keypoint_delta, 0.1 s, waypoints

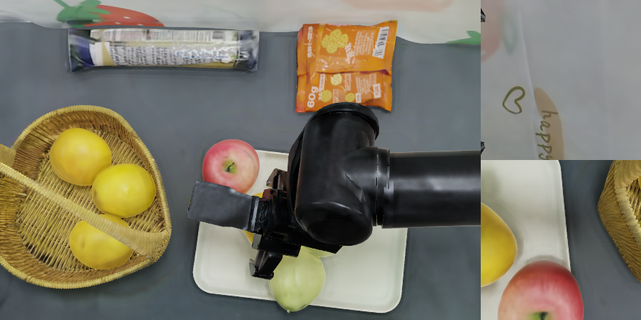R 36 877 42, -17 98 4, 22 0 97, 107. L -329 638 278, 26 30 92, 96 2 -28, 107. Camera 912, 0 99 16, 100 0 0

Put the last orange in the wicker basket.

R499506502502501506499499498
